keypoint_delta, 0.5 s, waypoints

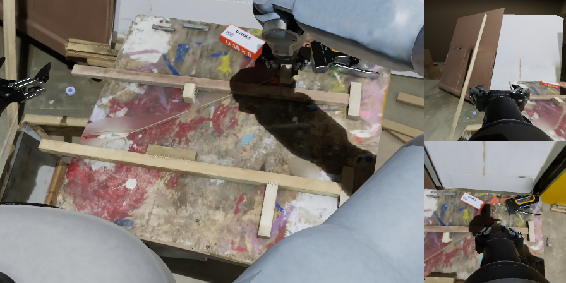R 66 792 575, 5 97 25, 98 0 -19, 24. L -467 698 585, 19 28 94, 98 2 -20, 103. Camera 850, -10 88 47, 99 12 0

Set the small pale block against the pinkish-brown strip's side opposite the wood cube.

R506515511525500496477500505 L500500500
